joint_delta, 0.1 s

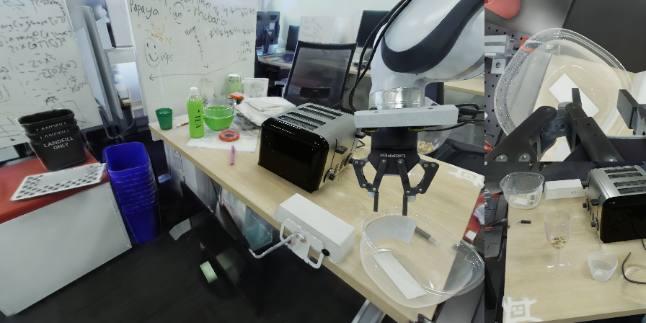R joints -11 -1 12 -146 23 118 57, 336 76 160, -39 32 -86, 90 33 -28, 42. Camera 263 514 468, 65 -54 -54, -63 -78 3

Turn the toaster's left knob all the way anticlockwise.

R440593445554647452544499
